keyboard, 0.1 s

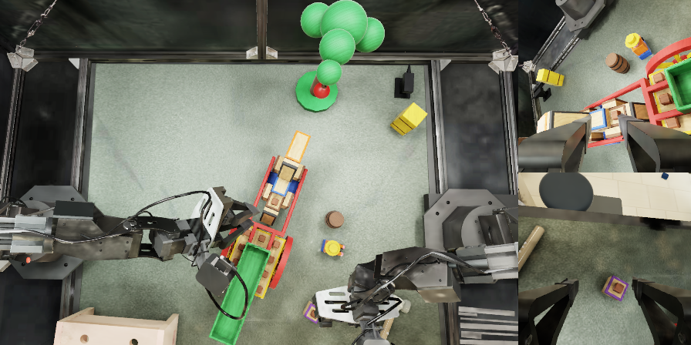R 150 763 -189, -20 81 -55, -98 -21 5, 57. L -17 666 17, 78 61 11, -40 63 -67, 23. Camera 861, 0 99 15, 100 0 0

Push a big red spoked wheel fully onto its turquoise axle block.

R> a7 w1 k4 e6 l1 L> a14 f7 s16 k7 l1 x1
